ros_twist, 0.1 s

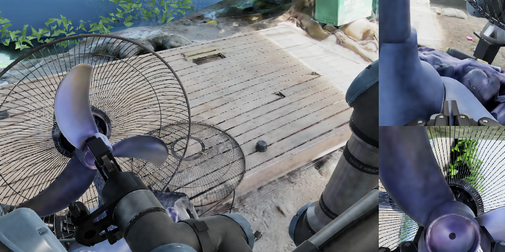R 424 57 545, 99 0 -12, 12 14 98, 68. L 476 98 208, -38 -80 -47, -93 31 21, 7. Camera -86 167 1065, 62 -39 -67, -53 -84 0

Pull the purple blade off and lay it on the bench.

right_twist: {linear: {x: -0.047, y: 0.005, z: -0.001}, angular: {x: 0.00, y: 0.00, z: 0.00}}
right_gripper: {position: 0.028}
left_twist: {linear: {x: 0.000, y: 0.000, z: 0.000}, angular: {x: 0.00, y: 0.00, z: 0.00}}
left_gripper: {position: 0.006}
